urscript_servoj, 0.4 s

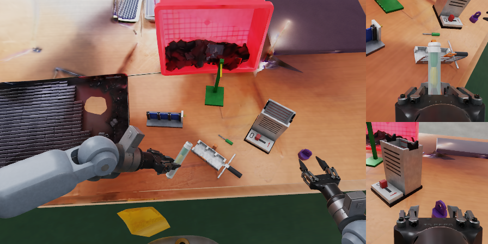R joints 5 -13 -91 115 70 23 17, 385 -455 68, 87 3 -49, 8 -99 8, 57. L joints -17 -34 70 -114 -98 36 -3, 389 3 85, 12 -64 -76, -75 -56 36, 25. Camera 155 0 901, 43 -3 -90, -5 -100 1
servoj([0.0861, -0.2216, -1.5894, 2.0143, 1.2210, 0.4085, 0.3043]) # right
rq_move(113) # right
servoj([-0.2983, -0.5993, 1.2255, -1.9941, -1.7121, 0.6268, -0.0545]) # left
rq_move(193) # left

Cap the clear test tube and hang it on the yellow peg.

servoj([0.0781, -0.1688, -1.6404, 1.9590, 1.2972, 0.4891, 0.3063]) # right
rq_move(112) # right
rq_move(255) # left
